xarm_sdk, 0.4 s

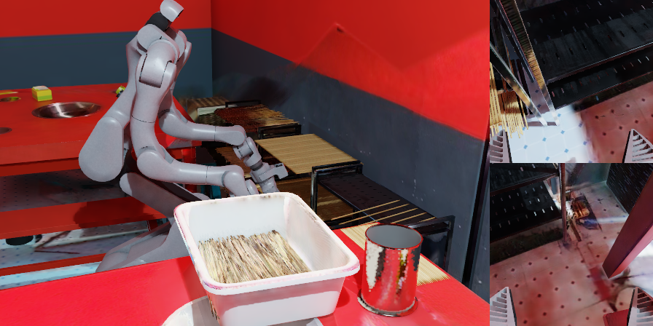R 450 -247 -243, 53 -3 -85, -1 -100 2, 119. L 442 243 -248, 52 2 -85, 2 -100 -2, 119. Base. Head 0 39. Camera 300 -1994 786, -2 94 -34, 100 2 0
right.set_servo_cartesian([449.7, -247.2, -243.5, 178.6, -32.0, 0.0])
right.set_gripper_position(842)
left.set_servo_cartesian([441.8, 243.4, -247.6, -178.9, -31.3, 0.6])
left.set_gripper_position(840)
base.move(0.0, 0.0, 0.0)
head.move(0.0, 38.7)

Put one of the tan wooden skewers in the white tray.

left.set_servo_cartesian([442.0, 243.4, -247.6, -178.9, -31.4, 0.6])
base.move(17.8, 1.1, 2.1)
